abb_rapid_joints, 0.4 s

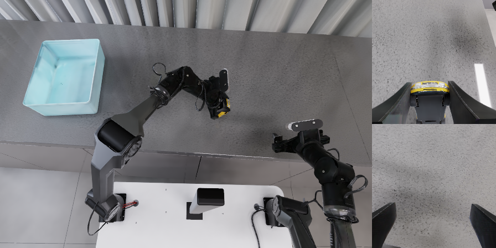R joints -13 45 -32 16 40 -33, 229 -310 108, 71 2 -71, 15 -98 13, 91. L joints -37 120 -102 -47 57 73, 348 -100 103, 1 -73 -68, -100 -2 1, 42. Camera -36 33 751, 42 1 -91, 2 -100 0
T_ROB_R: MoveAbsJ [-13.1,45.4,-32.0,16.2,40.2,-32.5], vmax, fine, tool0;
T_ROB_R: g_MoveTo 91.4;
T_ROB_L: MoveAbsJ [-36.5,120.2,-102.2,-47.4,57.1,73.2], vmax, fine, tool0;
T_ROB_L: g_MoveTo 42.4;

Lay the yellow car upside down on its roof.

T_ROB_R: MoveAbsJ [-18.4,67.1,-48.9,26.6,53.2,-56.1], vmax, fine, tool0;
T_ROB_R: g_MoveTo 91.3;
T_ROB_L: MoveAbsJ [-41.5,124.9,-108.4,-44.9,54.3,67.4], vmax, fine, tool0;
T_ROB_L: g_MoveTo 31.4;
